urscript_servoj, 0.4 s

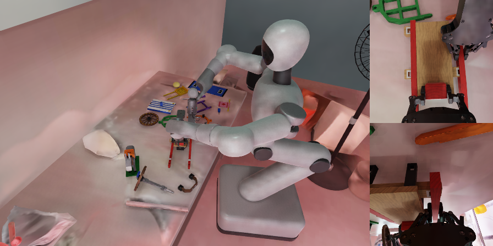R joints 87 34 -109 -88 -127 -28 -39, 421 -5 44, -2 50 -87, -100 -4 0, 12. L joints -97 32 122 -77 -60 17 -45, 477 76 65, 2 -50 -87, -100 -4 0, 40. Camera 349 975 1016, 8 -74 -66, -99 -11 0
servoj([1.5154, 0.5866, -1.9054, -1.5347, -2.2179, -0.4890, -0.6802]) # right
rq_move(212) # right
servoj([-1.6884, 0.5612, 2.1213, -1.3460, -1.0472, 0.2996, -0.7898]) # left
rq_move(110) # left

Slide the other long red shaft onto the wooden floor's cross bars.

servoj([1.5155, 0.5898, -1.9053, -1.5398, -2.2155, -0.4936, -0.6719]) # right
rq_move(158) # right
rq_move(255) # left
